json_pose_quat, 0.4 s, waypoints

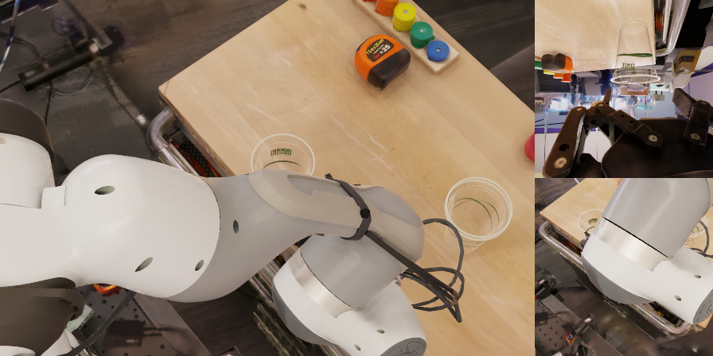R 412 5 140, 27 83 -49, -95 31 0, 87. Camera 73 -373 1231, 26 34 -90, 80 -61 0
{"arm": {"position": [0.412, 0.005, 0.140], "rotation": [0.410, -0.508, 0.697, 0.298], "gripper": 0.087}}

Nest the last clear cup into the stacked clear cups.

{"arm": {"position": [0.425, 0.039, 0.079], "rotation": [0.400, -0.509, 0.703, 0.295]}}
